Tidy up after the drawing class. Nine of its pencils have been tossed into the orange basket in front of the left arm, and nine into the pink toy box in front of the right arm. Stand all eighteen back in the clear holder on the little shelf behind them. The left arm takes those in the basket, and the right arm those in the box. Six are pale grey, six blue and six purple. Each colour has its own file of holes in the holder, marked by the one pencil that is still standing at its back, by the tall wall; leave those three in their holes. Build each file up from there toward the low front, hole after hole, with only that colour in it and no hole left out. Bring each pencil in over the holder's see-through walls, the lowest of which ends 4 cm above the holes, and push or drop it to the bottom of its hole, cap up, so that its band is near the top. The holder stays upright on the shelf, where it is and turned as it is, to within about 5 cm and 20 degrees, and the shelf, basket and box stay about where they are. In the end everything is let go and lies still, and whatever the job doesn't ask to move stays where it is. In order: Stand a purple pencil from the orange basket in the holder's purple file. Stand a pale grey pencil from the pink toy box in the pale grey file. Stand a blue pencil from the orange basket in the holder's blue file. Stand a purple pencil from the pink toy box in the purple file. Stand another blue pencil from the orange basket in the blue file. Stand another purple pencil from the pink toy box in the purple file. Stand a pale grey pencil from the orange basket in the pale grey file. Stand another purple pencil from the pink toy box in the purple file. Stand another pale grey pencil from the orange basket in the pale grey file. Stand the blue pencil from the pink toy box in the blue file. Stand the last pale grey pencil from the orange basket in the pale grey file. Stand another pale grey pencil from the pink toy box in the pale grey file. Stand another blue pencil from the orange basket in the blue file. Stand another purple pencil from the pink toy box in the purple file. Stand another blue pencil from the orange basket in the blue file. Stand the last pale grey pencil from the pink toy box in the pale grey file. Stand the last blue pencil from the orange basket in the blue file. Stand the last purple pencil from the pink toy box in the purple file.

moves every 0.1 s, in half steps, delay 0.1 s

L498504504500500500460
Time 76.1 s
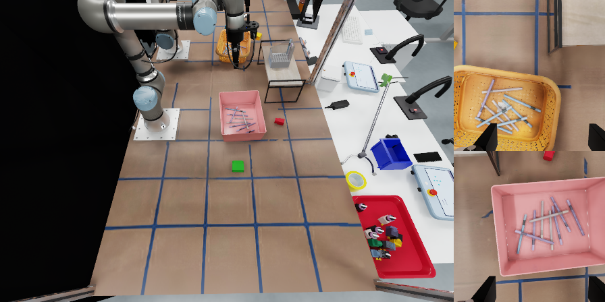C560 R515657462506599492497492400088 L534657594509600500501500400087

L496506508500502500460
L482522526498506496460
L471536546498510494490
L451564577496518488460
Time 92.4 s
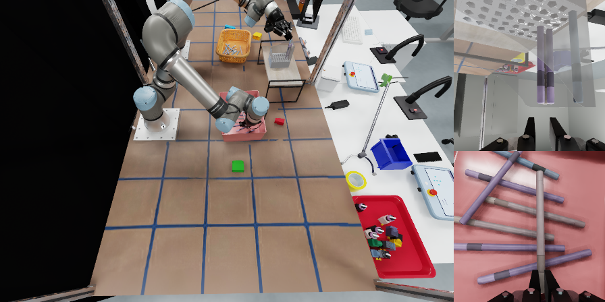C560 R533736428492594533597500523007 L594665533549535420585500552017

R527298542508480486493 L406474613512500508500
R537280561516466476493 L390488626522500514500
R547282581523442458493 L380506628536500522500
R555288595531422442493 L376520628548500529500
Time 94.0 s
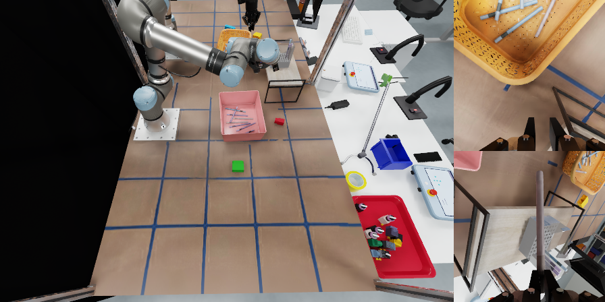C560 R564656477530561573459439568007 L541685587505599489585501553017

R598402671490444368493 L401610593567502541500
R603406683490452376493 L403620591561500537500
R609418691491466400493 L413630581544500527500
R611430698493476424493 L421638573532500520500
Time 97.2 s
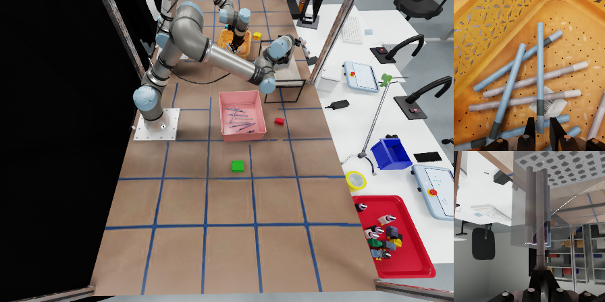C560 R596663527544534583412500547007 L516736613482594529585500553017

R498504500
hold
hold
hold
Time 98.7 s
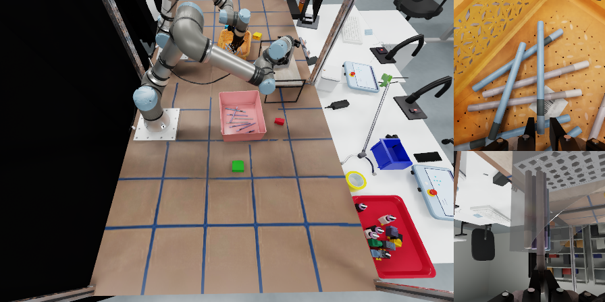C560 R596664527544534583412500547007 L516737613482594529585500553017

R502510498 L498506502
R502510498 L498506502
R502510498 L498506502
R502510498 L498506502
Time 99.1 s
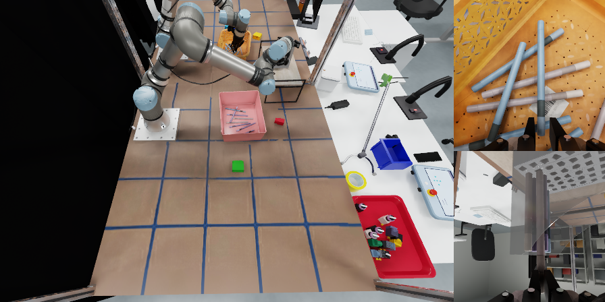C560 R596665527544534583412500547007 L516738613482594529585500553017

R502510498 L498506502
R502510498 L498506502
R500506498 L498504502
R500504498
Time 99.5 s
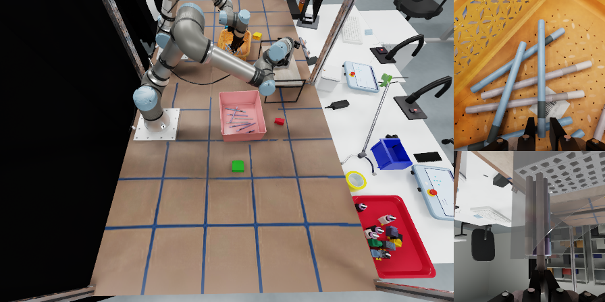C560 R596666527544534583412500547007 L516738613482594529585500553017

hold
hold
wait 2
R500500500500500500514 L500498500500502500483
R500500500500500500510 L500498500500502500483
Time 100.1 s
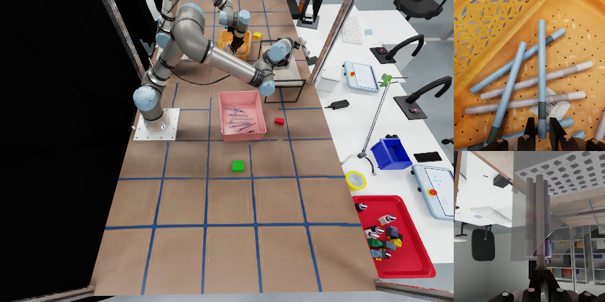C560 R596666527544534583412500547007 L515739614481594529585500553017

R500500500500500500510 L500498500500502500483
R500500500500500500510 L502498500
R498498496500500500508 L502494500500500500493
R496494492 L502490500500500500493
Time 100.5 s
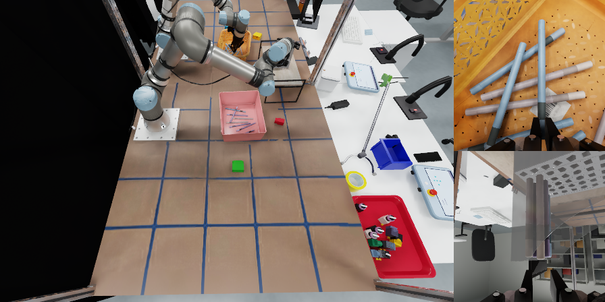C560 R596666527544534583412500547018 L515739614481594529585501553007

R484480468 L502468500500500500493
R469466446 L502446500
R441456407500504508500 L504408498
R416454373502506514500 L508376494
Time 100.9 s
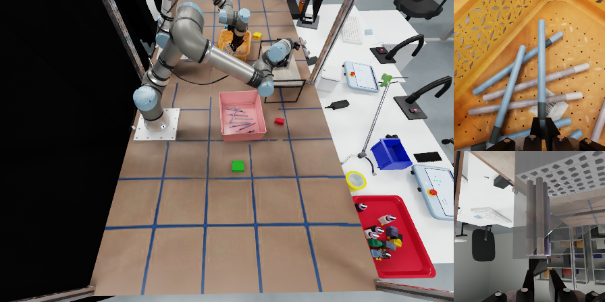C560 R595666525544534583412500547017 L515737614481594529585501553007

R396464349509518540500 L518350484496500496493
R382476336513530564500 L526332474494500494493
R380492340519546590500 L537326461484498486493
R382504346524558610500 L547324451476498480493
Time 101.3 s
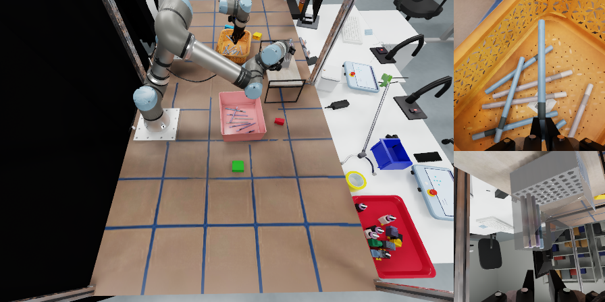C560 R583661507544538581416486552017 L517719612483594528585500552007

R388516358528572622500 L557330441464496470493
R392524365530580628500 L565334437454496465493
R394530373530590628500 L573342431445496459493
R396534377530596628500 L579346425439496455493
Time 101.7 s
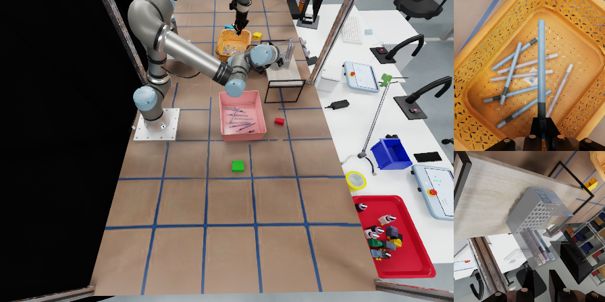C560 R570662489544551574450446567017 L524699606493599514584498554007

R398540379530604624500 L585352421437496453493
R398542381528608620500 L591354417435496451493
R400548381528614616500 L595358413433496451493
R400550383526620610500 L597362411433496451493
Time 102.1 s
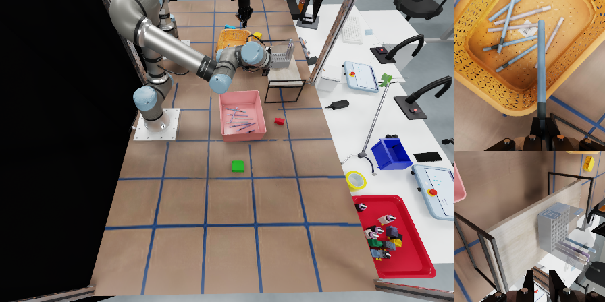C560 R558667474541566563514427567017 L534681596512599489583497556007

R402556385523626606500 L601366407433496451493
R402558385521630600500 L603370405433496451493
R404564387519634594500 L607376403433496453493
R404566389517638588500 L607380401431498453493
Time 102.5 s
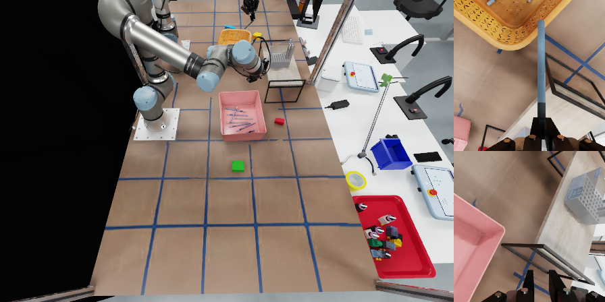C560 R547674460538578550573442536017 L546666585532587463581496558007

R406572391515642582500 L609390396431498455493
R409576393515646576500 L611396394431500455493
R409584393511648568500 L614402390433500459493
R409590393509650562500 L616408388437500461493
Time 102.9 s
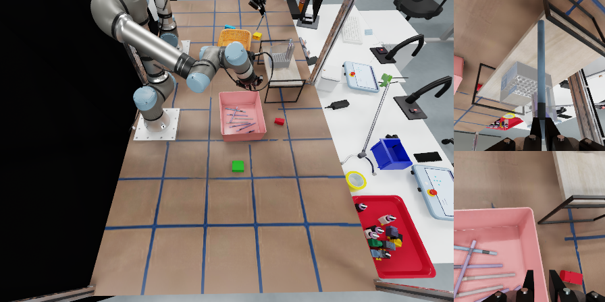C560 R536683447532588535594473482017 L560652573548566442579496561007

R408606391507644554500 L618418380446502467493
R406622389505638546500 L622424376454502473493
R411646395502612534500 L622440374468502480493
R415664401500586524500 L624452374478502486493
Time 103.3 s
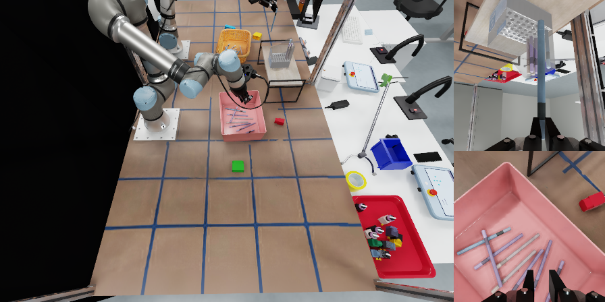C560 R525695434526595520571495429017 L575641560556543429579499562007

R433660425500556514500 L610468388486502492493
R449652445500534508500 L599480403492500496493
R468616466500518504500 L573490429
R480582480500508502500 L551496449
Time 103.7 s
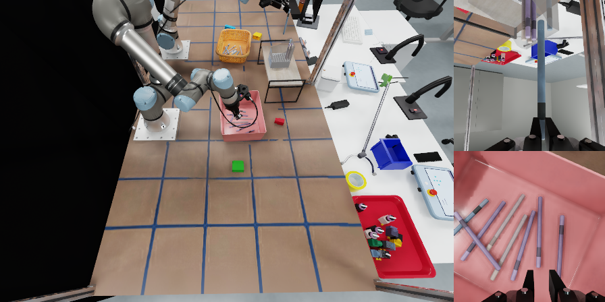C560 R517714424523596513548500412017 L588636546557535426579500561007

R488550490 L532500468
R494528496 L518502482
R498514498 L510502490
R498506498 L504502494
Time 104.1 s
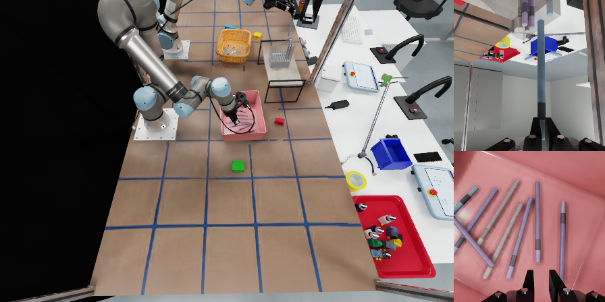C560 R515722422523597512546500411017 L593636542558534426579500561007

L502502496
hold
hold
hold
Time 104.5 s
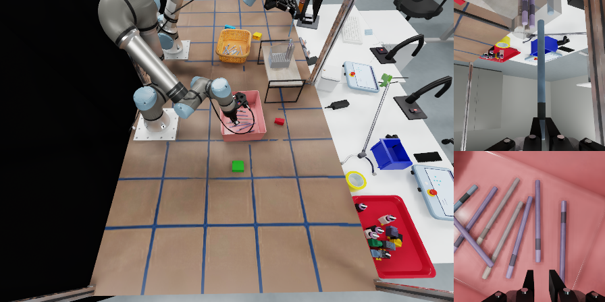C560 R514723422523597512546500411017 L593636541558534426579500561007

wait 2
R502500500 L498502502
R502502502 L498506502
R504514502 L498522502
R508526504 L498538502
R512546508 L502568502
R514562510 L504596502
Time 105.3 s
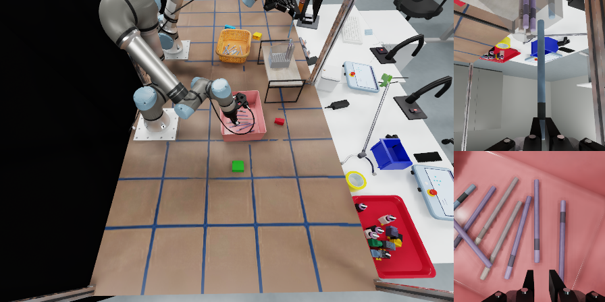C560 R515724422523597512546500411017 L593638541558534426579500561007

R518572512 L508616502
R518580512 L508626502
R516574512 L508618502
R514566510 L506604502
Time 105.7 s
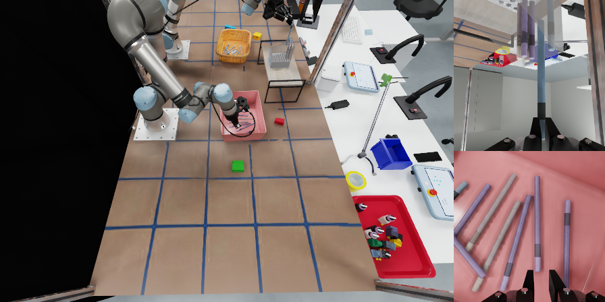C560 R517732423523597512546500411017 L594651541558534426579500561007

R510550508 L504578502
R508536506 L504554502
R504522504 L502534502
R502512504 L502520502
